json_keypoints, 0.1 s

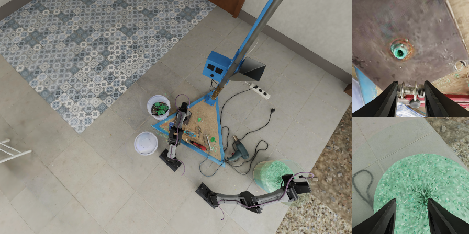R 503 -533 263, 57 -34 -74, -51 -86 0, 36. L 361 410 59, 0 0 -100, -22 -97 0, 29. Camera 79 228 1362, 19 17 -97, 66 -75 0
{"right": {"points": [434.1, -492.2, 351.9, 517.2, -509.6, 262.6, 488.6, -557.3, 262.6]}, "left": {"points": [360.6, 409.8, 179.3, 355.1, 386.1, 59.3, 366.2, 434.1, 59.4]}}

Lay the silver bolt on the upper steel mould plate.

{"right": {"points": [434.0, -492.2, 351.9, 517.0, -509.3, 262.5, 488.2, -557.4, 262.5]}, "left": {"points": [360.5, 416.7, 157.8, 357.4, 395.9, 37.6, 366.7, 439.3, 38.0]}}
